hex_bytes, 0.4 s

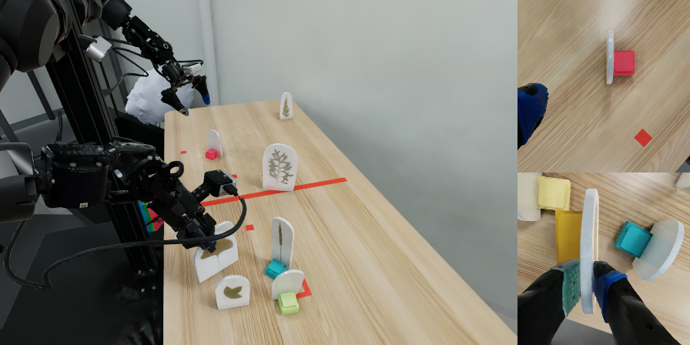R -90 406 335, 33 93 16, 60 -7 -80, 6. L -197 363 841, 54 77 -33, -52 0 -85, 93. Camera 526, 0 59 80, 100 0 0

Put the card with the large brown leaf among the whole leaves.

6C07C285982D7FC7E1FFF800800800800800800001
